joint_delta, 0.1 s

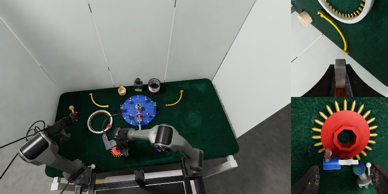R joints 71 125 -84 -1 52 -40, 143 92 46, 2 5 -100, 93 35 4, 67. L joints 44 96 -35 -79 54 -96, 319 379 137, 71 -42 -57, -9 74 -67, 12. Camera -141 -42 1051, 53 -3 -85, -8 -100 -1

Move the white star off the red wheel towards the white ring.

R498520505513473494502 L500500500500500500489
